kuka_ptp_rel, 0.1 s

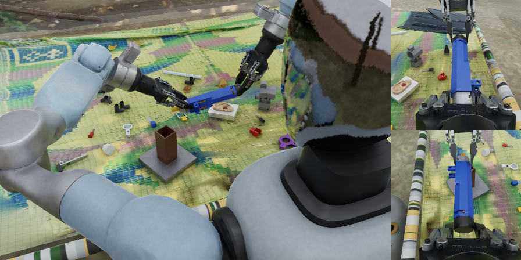R joints 35 47 -53 68 31 -31 -85, 566 -137 251, -5 53 -85, 99 -5 -9, 36. L joints -32 -54 62 -63 -58 13 70, 576 15 232, -8 -81 -58, -100 7 4, 36. Camera -243 272 883, 71 -24 -66, -32 -95 0

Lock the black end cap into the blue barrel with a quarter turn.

R: PTP_REL {A1 2.02, A2 -0.07, A3 -3.77, A4 0.06, A5 3.16, A6 0.80, A7 1.79}
R: GRIP(0.0)
L: PTP_REL {A1 0.05, A2 -0.01, A3 0.05, A4 0.31, A5 0.07, A6 -0.14, A7 0.20}
L: GRIP(0.0)
